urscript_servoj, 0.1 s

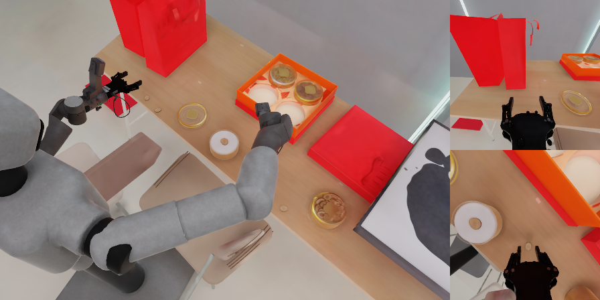R joints 94 43 -126 -61 78 44 27, 546 -343 46, 18 12 -98, 54 -84 0, 38. L joints 1 9 2 -103 -7 26 -6, 569 231 134, 96 -16 -25, -16 -99 1, 70. Camera -52 -515 1096, 45 25 -86, 47 -88 0
servoj([1.6398, 0.7524, -2.1974, -1.0675, 1.3678, 0.7700, 0.4695]) # right
rq_move(116) # right
servoj([0.0208, 0.1655, 0.0282, -1.7987, -0.1279, 0.4558, -0.1069]) # left
rq_move(0) # left

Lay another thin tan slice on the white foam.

servoj([1.6270, 0.7497, -2.2083, -1.0553, 1.3492, 0.7428, 0.4804]) # right
rq_move(121) # right
